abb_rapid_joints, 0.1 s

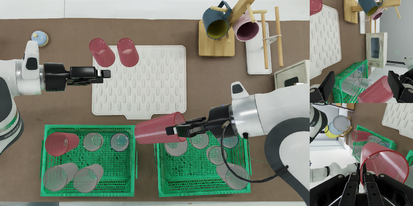R joints 8 -11 7 -120 61 103 -20, 438 -68 335, -15 83 -54, 20 -51 -84, 6. L joints -2 4 -12 -111 -71 115 23, 594 115 290, 10 -89 -44, -3 -44 90, 87. Camera 453 -16 879, 11 -2 -99, -1 -100 2
T_ROB_R: MoveAbsJ [7.6,-10.9,6.9,-119.9,61.1,103.4,-19.8], vmax, fine, tool0;
T_ROB_R: g_MoveTo 6.4;
T_ROB_L: MoveAbsJ [-2.4,4.5,-11.7,-111.5,-71.4,115.0,22.7], vmax, fine, tool0;
T_ROB_L: g_MoveTo 87.3;

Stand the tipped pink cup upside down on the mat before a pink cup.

T_ROB_R: MoveAbsJ [7.9,-1.4,6.2,-114.2,72.4,102.9,-24.3], vmax, fine, tool0;
T_ROB_R: g_MoveTo 0.0;
T_ROB_L: MoveAbsJ [-0.2,0.6,-10.4,-119.6,-83.3,107.3,31.0], vmax, fine, tool0;
T_ROB_L: g_MoveTo 87.2;
